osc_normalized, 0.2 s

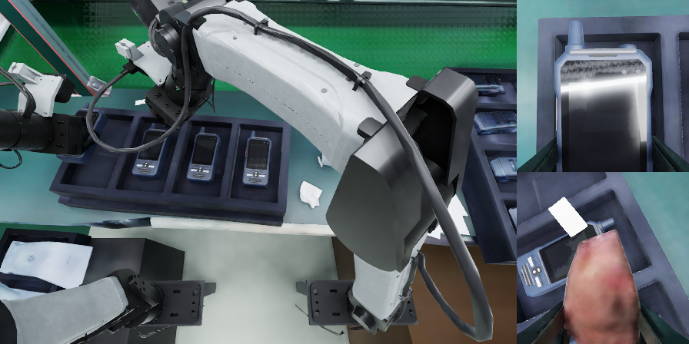R 335 160 163, 12 50 -85, 86 -48 -16, 42. L 307 350 132, 48 -4 -88, -10 -99 -1, 54. Camera 47 -3 546, 40 -1 -92, 0 -100 1

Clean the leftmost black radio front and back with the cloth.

[0.002, 0.003, 0.001, 0.008, 0.000, 0.004, 1.00, -0.007, 0.001, -0.076, -0.001, -0.005, -0.002, 0.74]
